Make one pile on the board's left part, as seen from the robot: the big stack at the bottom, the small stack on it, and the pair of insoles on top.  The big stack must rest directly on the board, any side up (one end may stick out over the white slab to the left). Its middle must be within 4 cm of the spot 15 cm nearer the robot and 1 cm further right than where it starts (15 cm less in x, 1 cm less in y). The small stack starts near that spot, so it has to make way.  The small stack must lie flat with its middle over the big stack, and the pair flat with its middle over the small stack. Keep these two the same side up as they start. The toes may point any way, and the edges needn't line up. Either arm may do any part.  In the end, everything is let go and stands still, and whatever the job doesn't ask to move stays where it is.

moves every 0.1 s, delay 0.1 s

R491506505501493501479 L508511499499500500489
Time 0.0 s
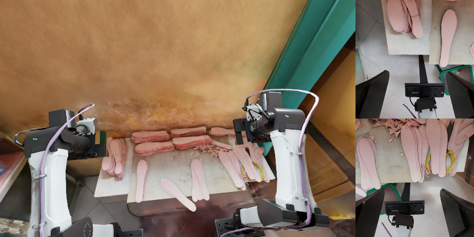C547 R573633336497588548600499507087 L411635322497588547600499509087

R482511509502487502479 L516522498497500500489
R476514512503483502487 L523530497496500500493
R473511513505481503500 L525527497498498501500
R473507514507481503500 L523525498500496502500
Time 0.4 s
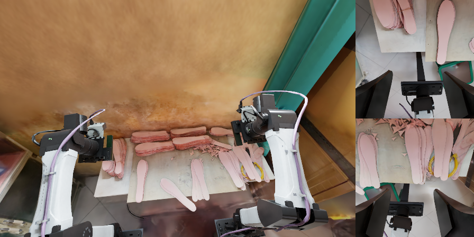C547 R568639338491589545598500518066 L419646321501592539600497506077

R480501510507485503500 L514514499502496502500
R479501509507485503500 L513516500502495502500
R478502509507484504500 L515519500502495502500
R474506509506482504500 L522527497499497502500
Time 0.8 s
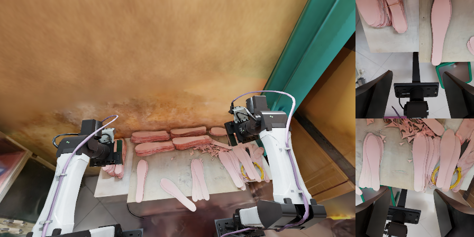C547 R563642341484588545595502531066 L425655320500593536600497507077

R479501507506485504500 L515517499500497502500
R479501508506485504500 L512517501501496502500
R477503509506484504500 L513521501501495502500
R473507510505481504500 L519531498499496502500
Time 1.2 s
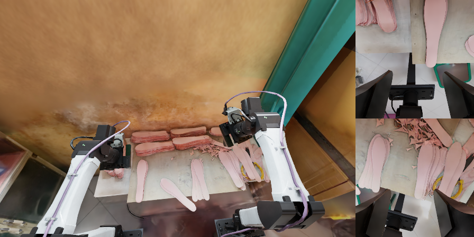C547 R558645344476586545590502543066 L432664320500595532600498507077

R478505508504485504500 L513520499500496502500
R479506510504485504500 L511520501501496502500
R477510511504484504500 L511524503501496502500
R473514512503481504500 L515535500498497502500
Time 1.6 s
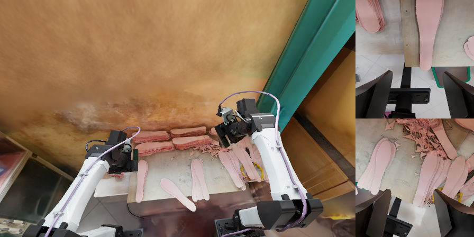C547 R553646346468584545583502555066 L437673319500596530600498507077

R478511509502485504500 L510525500498497502500
R478509510503485504500 L507527503498496502500
R476510510504483504500 L506532504498496502500
R472513511503481504500 L508542501496497502500
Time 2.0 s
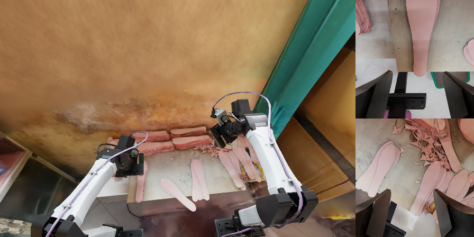C547 R547650349461582542575502566066 L441682318500596527600498508077

R477510509502485504500 L506531500497498502500
R474512511503482505500 L503526503
R469514512504478505500 L502525505502498501500
R462519514504473506500 L500521503
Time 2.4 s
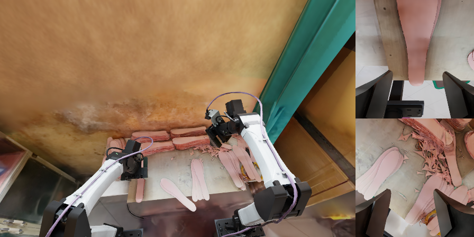C547 R541653352454581537564502577066 L443693318500597524600498509077

R459522515504471506500 L499514501
R459520515504471506500 L499504502
R459517516506471507500 L499501501
R459513516507471508500 L498501498
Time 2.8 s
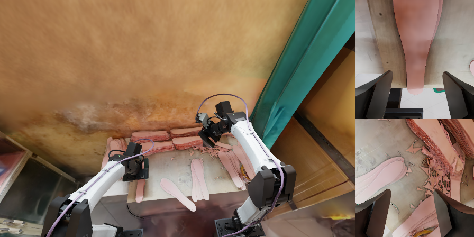C547 R531663356444580523542504590066 L444696319500597525599497510077

R459508518508471508500 L498502497
R469501513507478508500 L498502497499499503500
R471501510506480507500 L498502496499499503500
R474501507504482507500 L498502496498499503500
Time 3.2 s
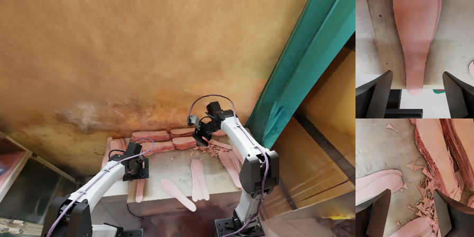C547 R522668361437576513522501598066 L444696319500597526600497510077

R473501508504482506500 L497502496498499503500
R477503503501484506500 L496501496498499503500
R481502499500486505500 L496501496498499503500
R483501497499488505500 L497501496498499503500
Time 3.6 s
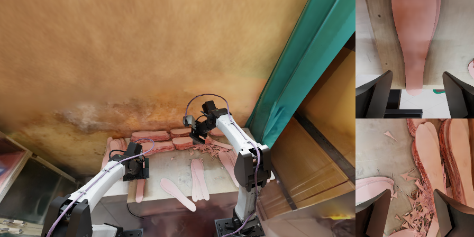C547 R517670366434574509508496600066 L444696319500597526599497510077

R484500496499489505500 L496501496498499503500
R484501494498490504500 L496501496498499503500
R485501494497491504500 L496501496498499503500
R485501495497491504500 L496501496498499503500
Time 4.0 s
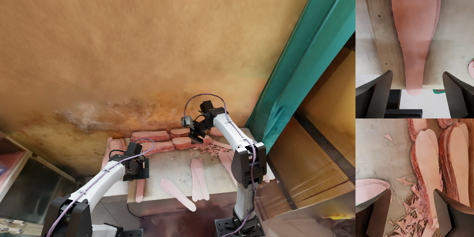C547 R514671367432573505501494600066 L444696319500597526599497510077

R486501495497491504500 L496501496498499503500
R489500493497493504500 L497501496498499502500
R491499491496495504500 L498501496
R492497490496496504500 L499501497
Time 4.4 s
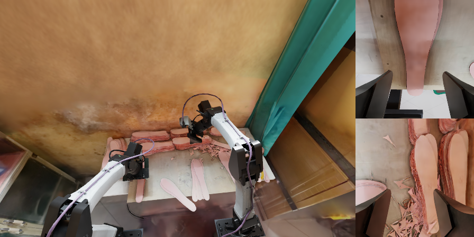C547 R512672368432573503496492600066 L443696319499597526599498510077

R492497490496497503500 L499501497
R493498491496497503500 L499501497
R493498491496497503500 L499501497
R493498491496497503500 L500501497
R493498491496497503500 L500501497
R493498491495497503500 L500501498
R493498491495497503500
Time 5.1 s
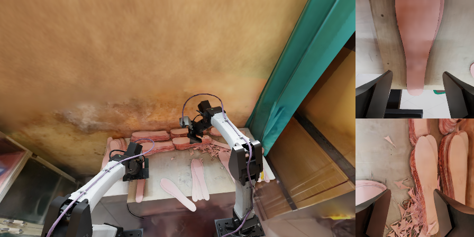C547 R512672368432573503496492600066 L443696319498597526599499511077

R493498491496497503500
R493498491496497503500
R493498491496497503500
R493498491496497503500
R493498491496497503500
R493498491496497503500
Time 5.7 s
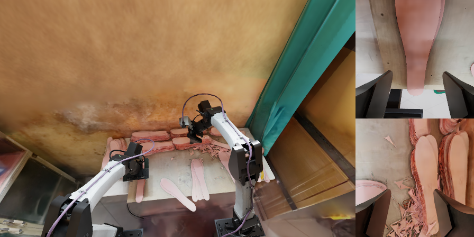C547 R512672367431573502495493600066 L443696319498597525599499511077

R494498493496498503500
R496499495497499502500
R498500497
hold
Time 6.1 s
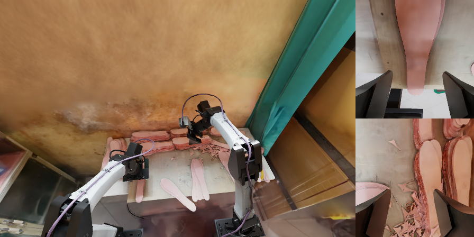C547 R511671366430571499494495600066 L443696319498597525599499511077

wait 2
L499502501
L499505502500501500500
L499506502
L499508502
L499510502
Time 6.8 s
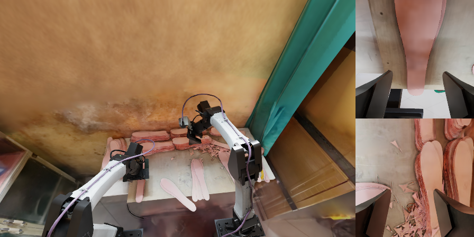C547 R511671365430571498494496600066 L443697318498597523599500511077

L499510502
L500511504
L500510506503501500500
L500510506503501500500
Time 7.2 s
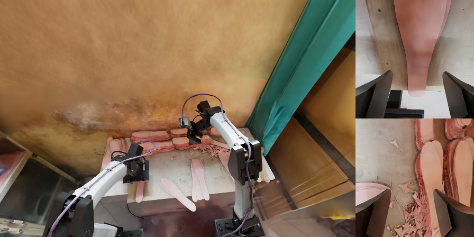C547 R511671365430571498494496600066 L443700317497598522599500511077

L500510506503501500500
L500510506503501499500
L500509506503501499500
L501510506503501499500
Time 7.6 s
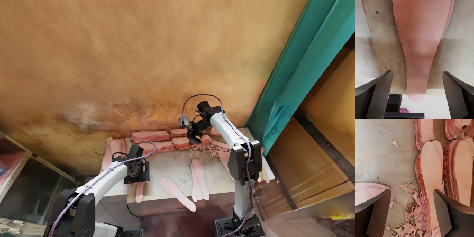C547 R511671365430571498494496600066 L443703317497598521599501511077

L501510506504501499500
L500510506503501499500
L500510506503501499500
L501510507503501499500
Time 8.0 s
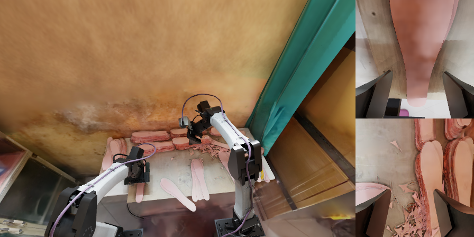C547 R511671365430571498494496600066 L443705317497598522599500511077

L500510506503501499500
L500510505503501499500
L500500500500500500500
hold
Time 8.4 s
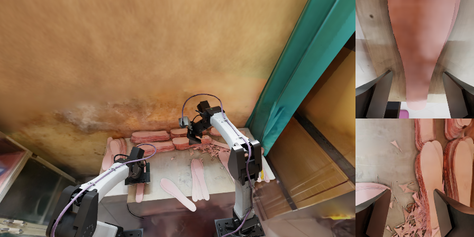C547 R510671365430571498494496600066 L443706317497598522599500511077

L500499500
L500498502
L500498502
L500498502501500500460
L500498502501500500460
L500498502501500500460
L500498502501500500462
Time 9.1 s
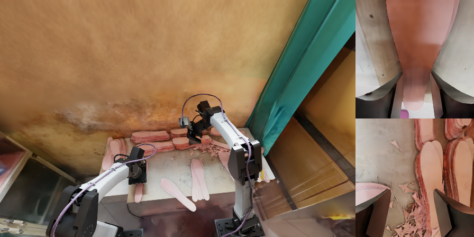C547 R510671365430571498494496600066 L443706317497598522599500511038

L500498502501500500463
L500498501501500500463
L500498501501500500463
L500483501
L500468501
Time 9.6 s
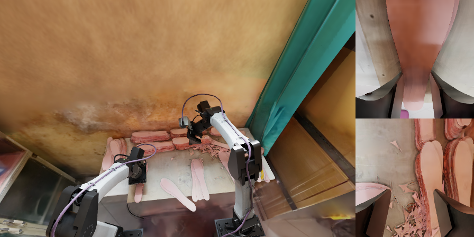C547 R510671365430571498494496600066 L443706317497598521599501511038

L501466502
L501457504503498499490
L500453501502496499490
L499455500501495499490
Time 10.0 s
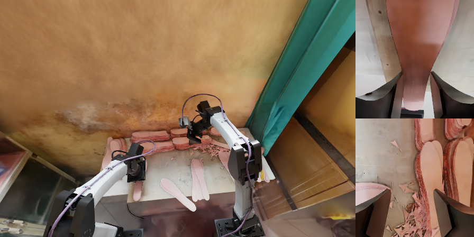C547 R510671365430571498494496600066 L443696318497598521599501512038

R487504502 L492453498501489500490
R474508505 L485454494501484500490
R475508505 L486464493500485500490
R471510510 L477472492501484500490
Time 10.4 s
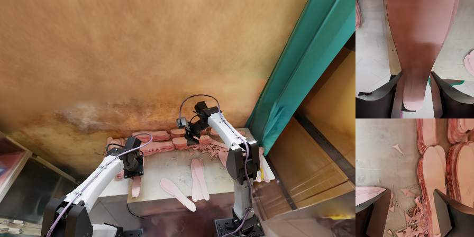C547 R504673364430571495492499600066 L441684318495598521598501522038

R470510514503502500500 L471479491501483500490
R468510518504503500500 L468482492501483500490
R464513518504502499500 L467483494503484500490
R462514518504503499500 L468485496504485500490
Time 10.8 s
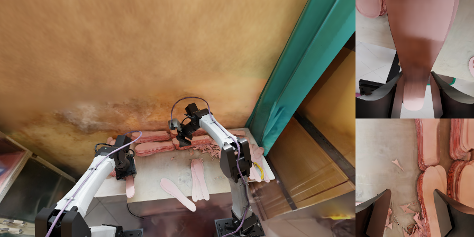C547 R494677365430571493491501600066 L432682315491598517592502538038

R466513519505503499500 L470486497504486500490
R468514519505504499500 L480488498504490500490
R471512520505504499500 L491490500503495500490
R474511521505504499500 L497490501504498500490
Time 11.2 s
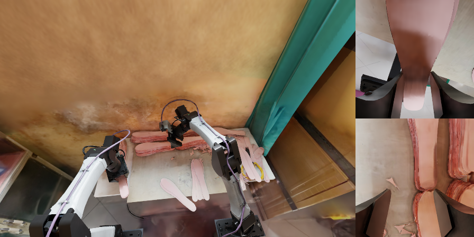C547 R482682367430571493491501600066 L425681314489598516587502548038

R478510519505503500500 L498490502504499500490
R487507516505503500500 L498490502504499500490
R490506515505503499500 L498490502504499500490
R491504515505503499500 L498490502504499500490
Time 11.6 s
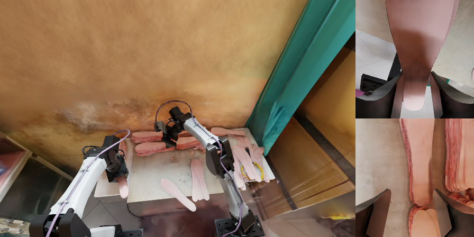C547 R476685369430571494492501600066 L425681314489598516587502549038

R489505515505502500500 L498490502504499500490
R491507513504502499500 L498490502504499500490
R492507513504502499500 L498491503504499500490
R492506513505502499500 L498493503503499500490
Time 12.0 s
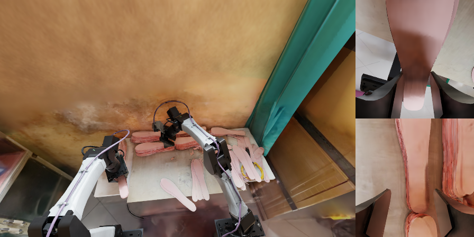C547 R473687371430571494492500600066 L425679314489598518587501549038

R493505511504502499500 L498497502
R494504511504502499500
R496503511504502500500
R499503510504502499500
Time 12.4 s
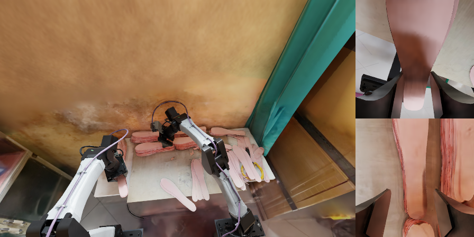C547 R471687371430571494492500600066 L425679314489598519587501549038

R500503509504502499500
R500502509504502499500
R500502509504502499500
R500502509504502499500
R500502509505501499500
R500502509505501499500
R500502508504501500500
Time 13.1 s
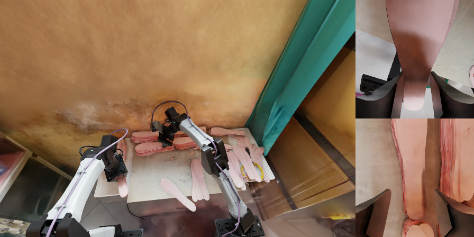C547 R471688372430571495493499600066 L425678314489598519587501550038

R500502507504501500500
R500502507503501500500
R501503506
R501503505
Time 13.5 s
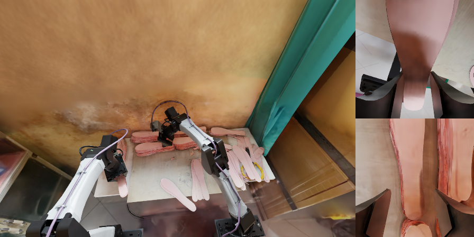C547 R471687372430571496493498600066 L425678314489598519587501550038

R501503505
R501503505
R501503505
R501503505
R501503505
R501503504
R501503503
R502504501
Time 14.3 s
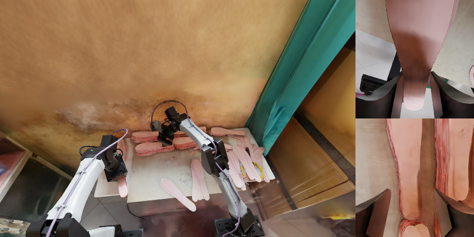C547 R471687373430571498493496600066 L425678314489598519587501550038

R502503500
R502503500
R502503500
R502503500
R496508497
R491514495500499499500
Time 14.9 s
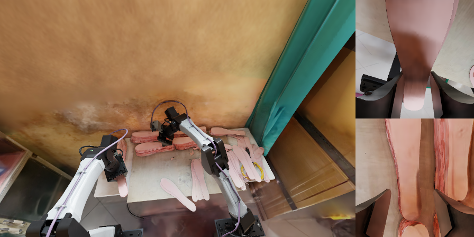C547 R470688374429571498494496600066 L425678314489598519587501550038

R488525493
R485532493500497499500
R488539495
R490540499
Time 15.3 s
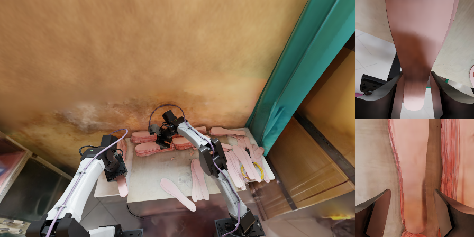C547 R466695371430572496491497600066 L425678314488598519587501550038

R493534500
R494527502
R495516502501501501460
R497508502501501501460
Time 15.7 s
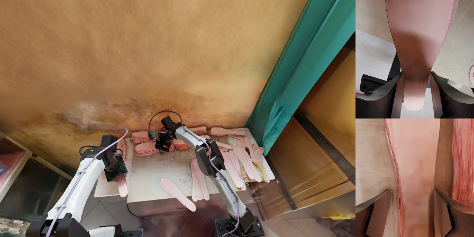C547 R465704370431572496491497600050 L425678314489598519587501550038

R498505501501500500460
R499505501501500500468
R500504501501500500472
R500505501501500500473
